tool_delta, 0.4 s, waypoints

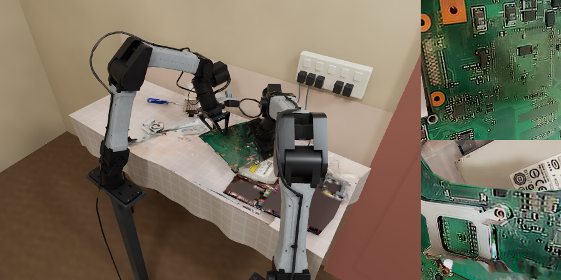R 146 691 780, -20 92 33, 47 39 -79, 88. L 28 693 878, 33 89 -31, 42 -43 -80, 88. Camera 783, 0 64 76, 100 0 0

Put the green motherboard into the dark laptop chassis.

R517523457515498479501 L497566525496503484499
